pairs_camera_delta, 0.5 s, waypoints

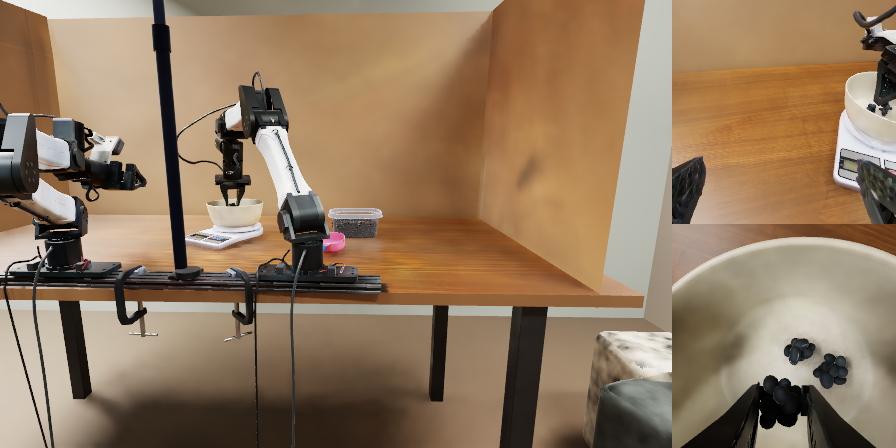R -316 -56 1227, -10 92 38, 96 -2 29, 21. L -547 -111 1054, 23 7 97, 97 5 -23, 95. Camera 290, 0 -98 -20

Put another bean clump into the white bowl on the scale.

R: position x=-4 y=+14 z=+0 rotation rx=-0.4 ry=+0.7 rz=-0.7 grip=-1 | L: position x=+0 y=+0 z=+0 grip=+1
